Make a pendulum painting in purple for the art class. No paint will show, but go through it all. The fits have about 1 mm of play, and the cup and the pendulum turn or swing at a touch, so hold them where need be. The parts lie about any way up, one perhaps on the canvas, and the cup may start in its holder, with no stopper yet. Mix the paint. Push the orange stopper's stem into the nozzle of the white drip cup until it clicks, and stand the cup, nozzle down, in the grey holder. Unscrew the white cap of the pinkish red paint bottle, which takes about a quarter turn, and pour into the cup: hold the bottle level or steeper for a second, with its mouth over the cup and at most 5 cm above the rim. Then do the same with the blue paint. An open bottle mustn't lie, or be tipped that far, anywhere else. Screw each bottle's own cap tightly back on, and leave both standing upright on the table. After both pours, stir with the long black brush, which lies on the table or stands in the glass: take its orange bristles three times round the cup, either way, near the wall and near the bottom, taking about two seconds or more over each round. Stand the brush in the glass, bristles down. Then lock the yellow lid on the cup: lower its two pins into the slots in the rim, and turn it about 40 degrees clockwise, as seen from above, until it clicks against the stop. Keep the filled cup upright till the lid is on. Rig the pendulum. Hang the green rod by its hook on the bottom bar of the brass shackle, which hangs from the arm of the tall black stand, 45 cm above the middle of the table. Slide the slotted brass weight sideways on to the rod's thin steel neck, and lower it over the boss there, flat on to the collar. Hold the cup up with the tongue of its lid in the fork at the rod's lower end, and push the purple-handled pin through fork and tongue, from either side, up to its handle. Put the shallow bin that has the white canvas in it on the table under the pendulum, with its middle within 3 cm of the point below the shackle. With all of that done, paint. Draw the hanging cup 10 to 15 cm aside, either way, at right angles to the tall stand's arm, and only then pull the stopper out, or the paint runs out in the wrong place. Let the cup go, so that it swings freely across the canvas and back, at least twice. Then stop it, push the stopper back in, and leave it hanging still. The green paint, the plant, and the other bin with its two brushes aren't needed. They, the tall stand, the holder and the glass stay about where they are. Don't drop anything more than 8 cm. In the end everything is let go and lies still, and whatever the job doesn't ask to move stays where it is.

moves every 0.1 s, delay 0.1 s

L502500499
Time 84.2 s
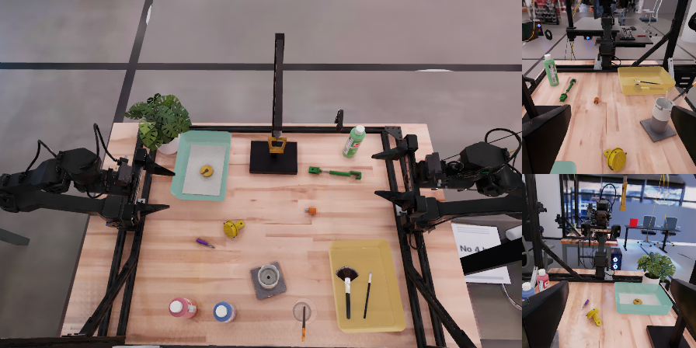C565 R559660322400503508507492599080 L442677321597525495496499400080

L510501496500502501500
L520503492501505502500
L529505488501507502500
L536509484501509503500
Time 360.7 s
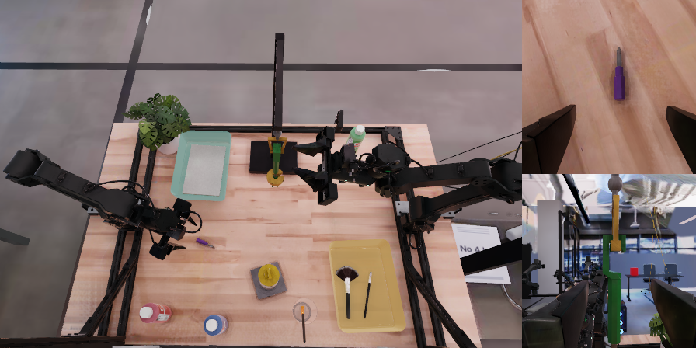C565 R513653330406466507508500600049 L438745310552585490459515410072

hold
hold
L503504499496500501460
L507507498494500502460
L508507498493500501471
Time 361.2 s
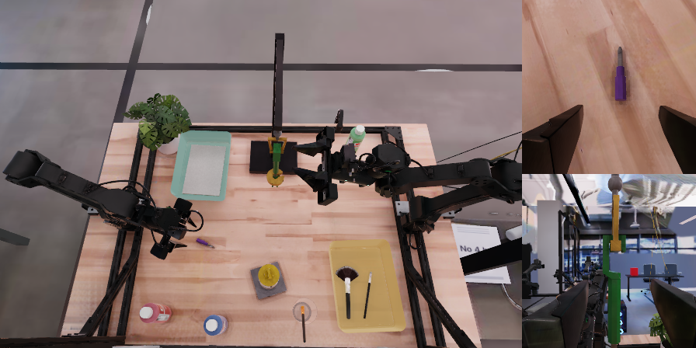C565 R513653330406466507508500600049 L439747310551585487459510409040

L505506498495500501490
L505505499496500501500
L505506499496500501500
L504504499
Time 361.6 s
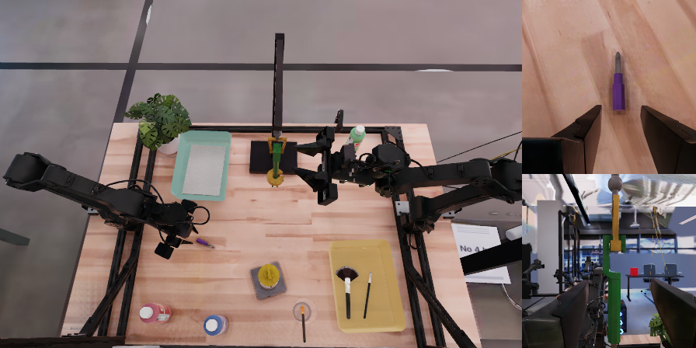C565 R513653330406466507508500600049 L442749309550585482460504409031

L503504499
L503505499498500501500
L504505500
L503505499
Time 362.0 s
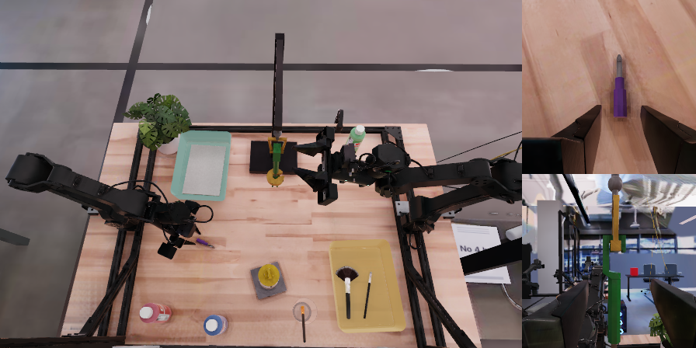C565 R513653330406466507508500600049 L443751309550584480460501408031

L503504499
L502505499
L502504499
L501502499
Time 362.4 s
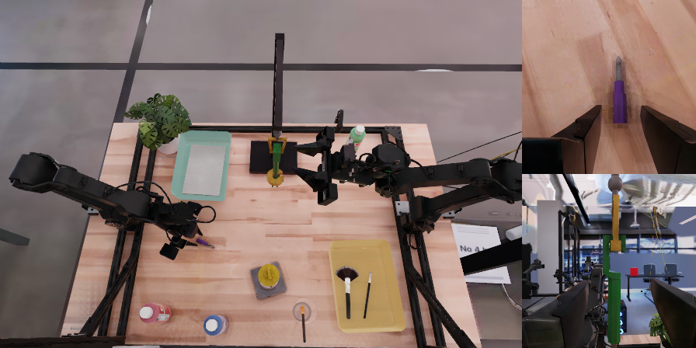C565 R513653330406466507508500600049 L444752308549584479459502409031

L501502500
L502503500
L502504499
L502504499
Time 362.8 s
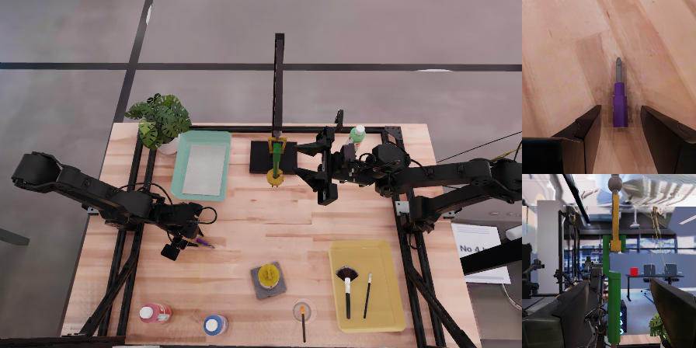C565 R513653330406466507508500600049 L445753308549584479459502409031

L502503499
L502504500
L502504500
L502504499
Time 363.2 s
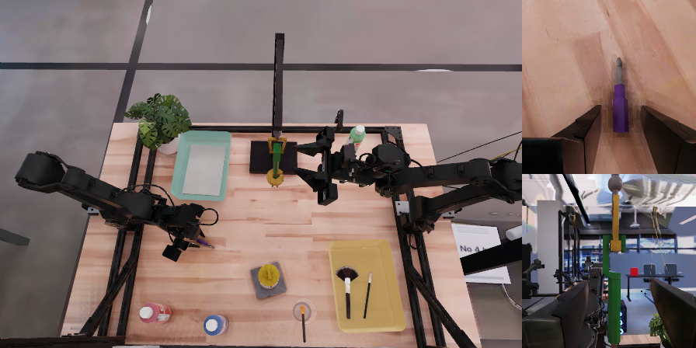C565 R513653330406466507508500600049 L445755308549584479459502409031

L502503499
hold
hold
hold
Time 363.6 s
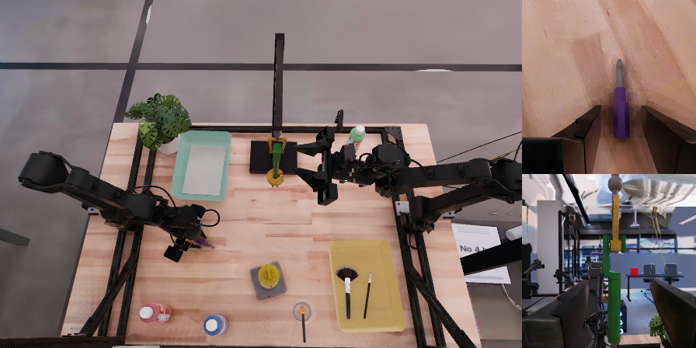C565 R513653330406466507508500600049 L446755308549584479459502409031

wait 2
L499500501
L498500502
L498500501499500500469
L499500500499500500469
L500500500500500500482
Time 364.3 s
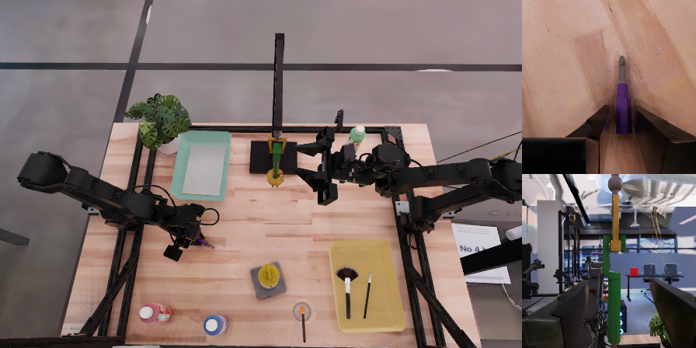C565 R513653330406466507508500600049 L445756308549585479460501408011

L500500500500500500490
L500499500500500500490
L500500500500500500490
L500493500
L500488500
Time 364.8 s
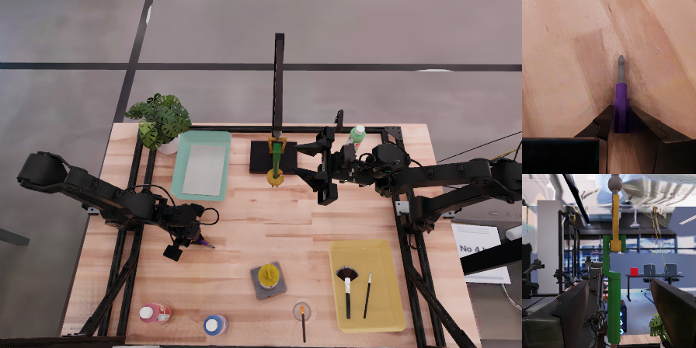C565 R513653330406466507508500600049 L445755308550584479460501408011

L500485500
L500485500
L500484500
L500485500
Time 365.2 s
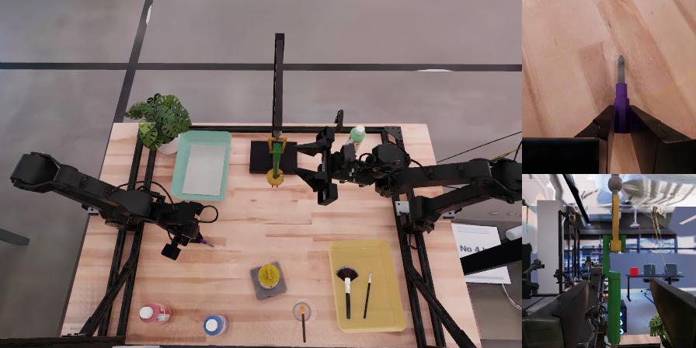C565 R513653330406466507508500600049 L445749308549584479460501408011

L500487500
L500493500
hold
hold
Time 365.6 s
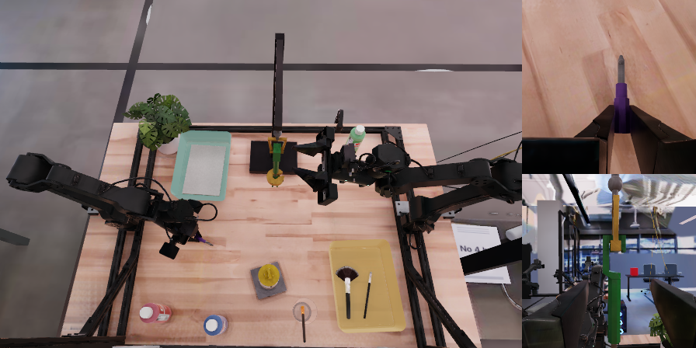C565 R513653330406466507508500600049 L445745308549584479460501408011

hold
R498505494501497499500
R494518477505492499500
R492536456510485499500
R496547443514480500500
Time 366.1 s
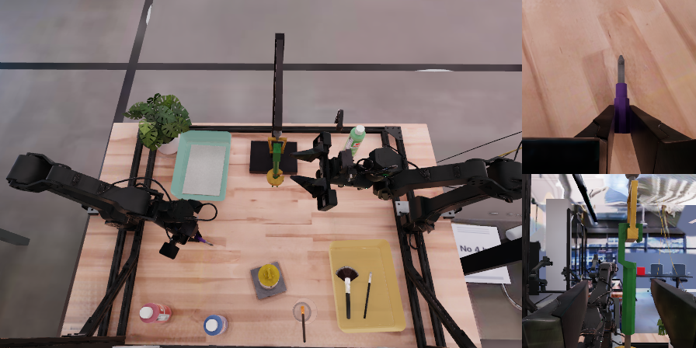C565 R511660322406467495497494600049 L445745308549584479460501408011

R504547440515478501500
R509540448513481502500
R509527465508488502500
R505511486503495501500
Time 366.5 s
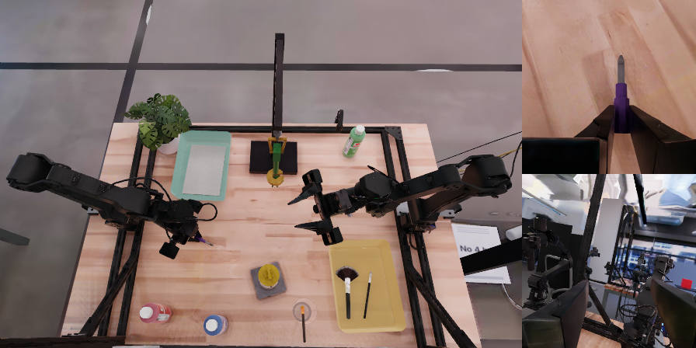C565 R514676301411469465472477593049 L445745308549584479460501408011

R501502497
hold
hold
hold
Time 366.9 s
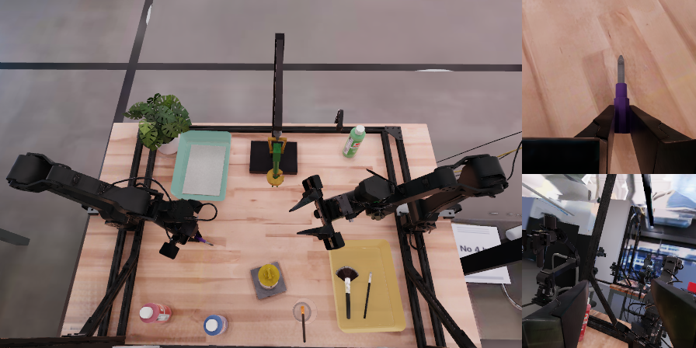C565 R514676300412469464471476593049 L445745308549584479460501408011

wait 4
R496512497501498497500
R486539488502493488500
R479574476504487476500
R483597469504483469500
R493604469503482467500
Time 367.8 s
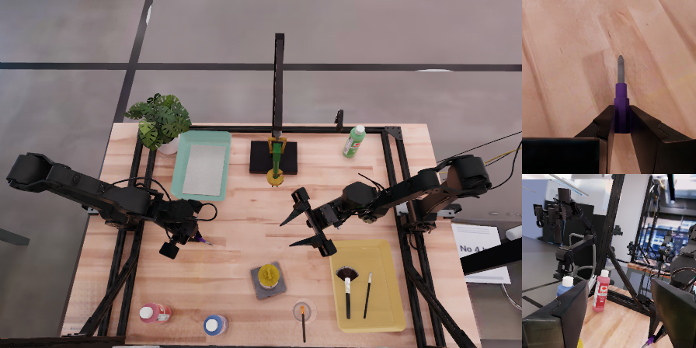C565 R508702293413496451452485586049 L445745308549584479460501408011

R502590474501485472500
R506559482500490481500
R504524492500496492500
R501505498
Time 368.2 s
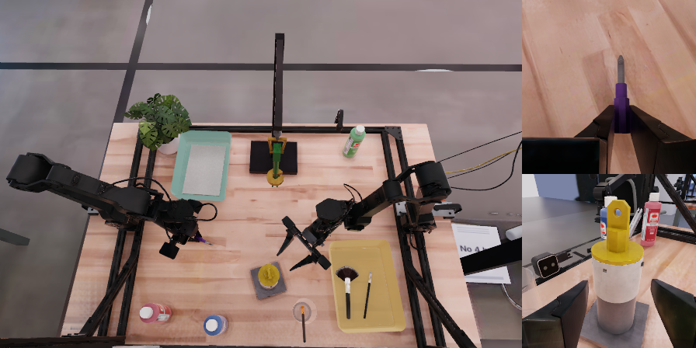C565 R510727285424519438437501578049 L445745308549584479460501408011

hold
hold
hold
R497501498500500500531
R495503497500500500531
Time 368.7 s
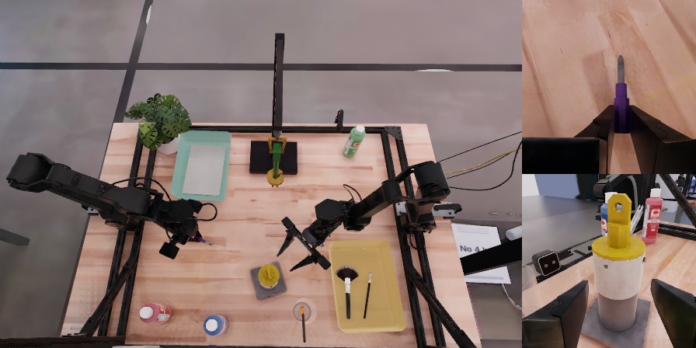C565 R510727285424519438437501578060 L445745308549584479460501408011

R493503496500500500519
R494502496
R494503495
R493503494
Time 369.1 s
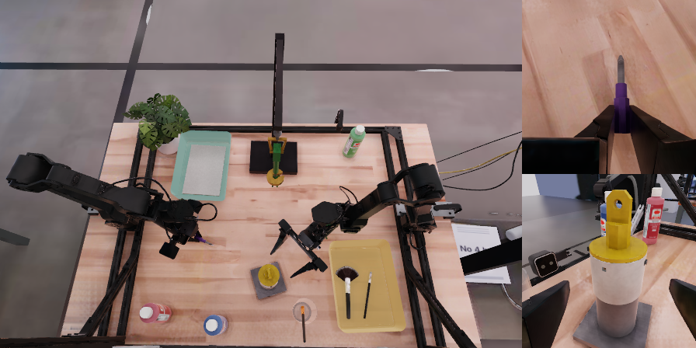C565 R507728283424519438437500578079 L445745308549584479460501408011

R492504494
R492503495
R493503495
R493502494
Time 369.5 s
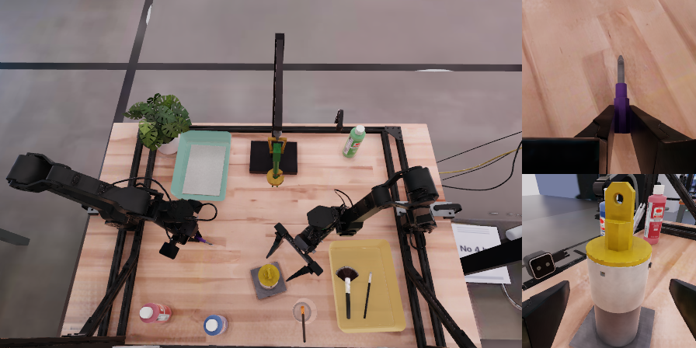C565 R504729281424519438437500578079 L445745308549584479460501408011

R495501496
R496501497
R496502497
R495502496
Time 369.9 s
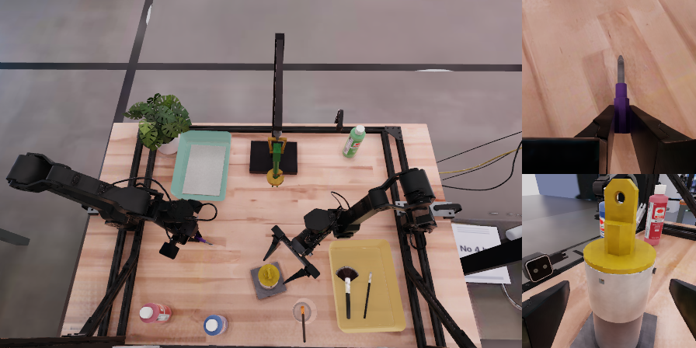C565 R502730279424519438437500578079 L445745308549584479460501408011

R496501496
R496501496
R496501497
R496501497
